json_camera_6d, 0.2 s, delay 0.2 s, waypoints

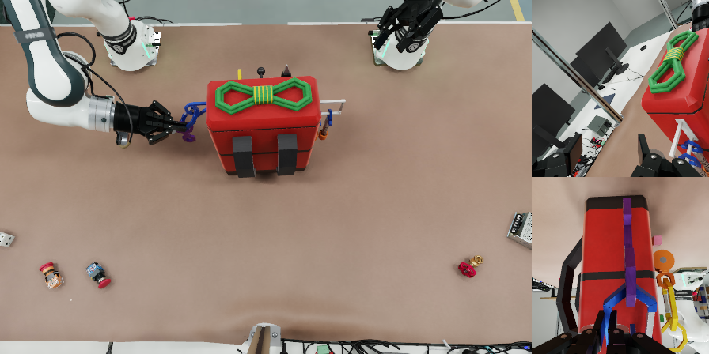R -239 -142 893, 91 9 39, -4 -95 32, 8. L 278 -297 714, -58 81 8, -47 -41 78, 62. Camera 1039, -2 -33 -94
{"right": {"position": [-0.239, -0.142, 0.893], "rotation": [-0.402, 0.306, 0.863, -0.039, -0.948, 0.317], "gripper": 0.008}, "left": {"position": [0.278, -0.297, 0.714], "rotation": [-0.665, -0.416, -0.620, -0.470, -0.411, 0.781], "gripper": 0.062}}

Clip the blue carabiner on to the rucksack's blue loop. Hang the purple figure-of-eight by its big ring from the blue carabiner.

{"right": {"position": [-0.248, -0.144, 0.897], "rotation": [-0.400, 0.309, 0.863, -0.051, -0.948, 0.315], "gripper": 0.000}, "left": {"position": [0.278, -0.297, 0.713], "rotation": [-0.666, -0.417, -0.619, -0.469, -0.411, 0.782], "gripper": 0.062}}
